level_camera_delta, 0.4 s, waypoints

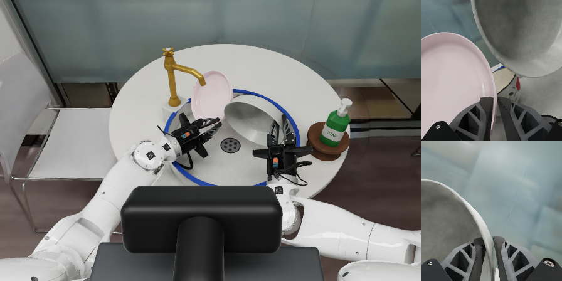R 191 591 572, 7 -32 95, 92 -35 -18, 5. L 23 695 670, 77 8 63, 51 50 -70, 3. Camera 818, 0 76 65, 100 0 0

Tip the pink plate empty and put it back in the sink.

R500500500500500500495 L497503496496501508497
